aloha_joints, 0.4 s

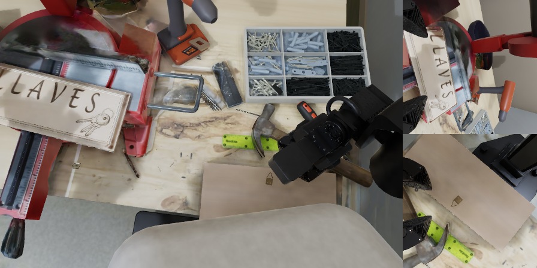R joints -71 -59 88 -134 7 33 78, 303 -142 70, -11 12 -99, 75 66 0, 44. L joints 25 25 72 -152 -4 76 -95, 266 444 262, 75 -32 -59, -38 -92 2, 92. Camera 154 32 776, 26 3 -97, 12 -99 0
[0.432, 0.431, 1.253, -2.648, -0.071, 1.325, -1.663, 1.00, -1.236, -1.032, 1.539, -2.346, 0.118, 0.573, 1.363, 0.47]

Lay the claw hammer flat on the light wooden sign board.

[0.432, 0.431, 1.253, -2.648, -0.071, 1.325, -1.663, 1.00, -1.141, -1.087, 1.404, -2.363, -0.019, 0.804, 1.261, 0.52]
